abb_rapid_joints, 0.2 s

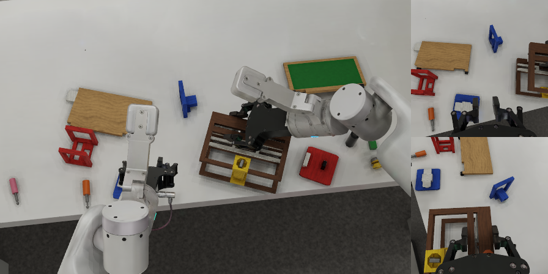R joints 62 19 -74 -48 36 17 41, 603 -15 110, 30 66 -69, 93 -36 6, 37. L joints -20 20 25 -99 -57 61 40, 539 141 137, 67 -11 -74, -17 -99 0, 22. Camera 193 89 1060, 38 -5 -92, -12 -99 0
T_ROB_R: MoveAbsJ [62.0,19.3,-74.2,-48.0,36.1,17.2,41.5], vmax, fine, tool0;
T_ROB_R: g_MoveTo 36.8;
T_ROB_L: MoveAbsJ [-20.4,19.6,25.4,-99.2,-57.0,60.9,39.5], vmax, fine, tool0;
T_ROB_L: g_MoveTo 21.9;

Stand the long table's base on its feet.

T_ROB_R: MoveAbsJ [59.8,26.1,-73.9,-60.7,33.2,13.7,35.1], vmax, fine, tool0;
T_ROB_R: g_MoveTo 0.0;
T_ROB_L: g_MoveTo 22.3;
